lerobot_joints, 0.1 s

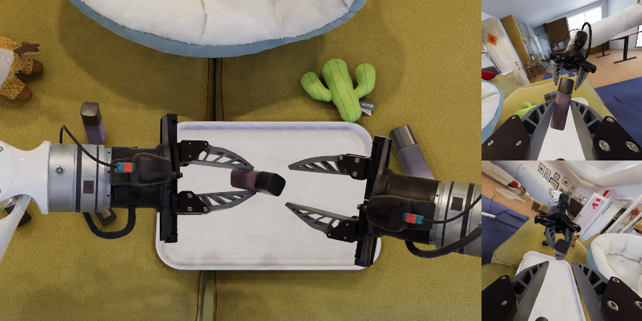R joints -88 -51 90 -77 16 -36 73, 436 -171 151, 34 91 -25, 84 -17 52, 43. L joints 64 -77 -65 -63 -5 -19 -72, 452 -100 150, 2 -98 -22, -96 5 -28, 25. Camera 117 -82 895, 44 -2 -90, -5 -100 0
{"right_j1.pos": -88.1, "right_j2.pos": -50.9, "right_j3.pos": 89.7, "right_j4.pos": -77.2, "right_j5.pos": 15.8, "right_j6.pos": -35.7, "right_j7.pos": 72.9, "right_grip.pos": 49, "left_j1.pos": 63.9, "left_j2.pos": -77.1, "left_j3.pos": -65.4, "left_j4.pos": -63.0, "left_j5.pos": -5.2, "left_j6.pos": -18.6, "left_j7.pos": -71.8, "left_grip.pos": 28}

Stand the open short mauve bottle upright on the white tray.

{"right_j1.pos": -86.5, "right_j2.pos": -49.8, "right_j3.pos": 87.5, "right_j4.pos": -74.3, "right_j5.pos": 18.6, "right_j6.pos": -41.7, "right_j7.pos": 73.9, "right_grip.pos": 50, "left_j1.pos": 62.3, "left_j2.pos": -78.5, "left_j3.pos": -65.2, "left_j4.pos": -58.9, "left_j5.pos": -7.0, "left_j6.pos": -24.1, "left_j7.pos": -74.4, "left_grip.pos": 13}
